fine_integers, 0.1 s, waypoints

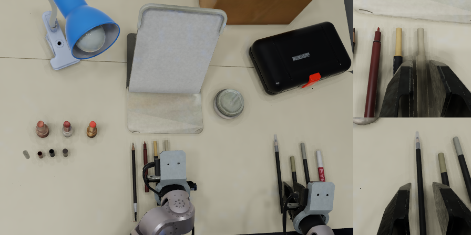R 252 -249 53, 79 0 -61, 0 -100 0, 23. L 309 18 13, 74 -4 -67, 5 -99 11, 19. Camera 142 206 874, 29 -23 -93, -2 -97 23
25191,-24852,5309,-28177,-20,-13835,2301,30908,1817,1290,27903,1394,12385,1885

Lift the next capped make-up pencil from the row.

25850,-24871,4713,-28226,-56,-13831,2380,31070,1411,2308,27577,1169,12980,1785
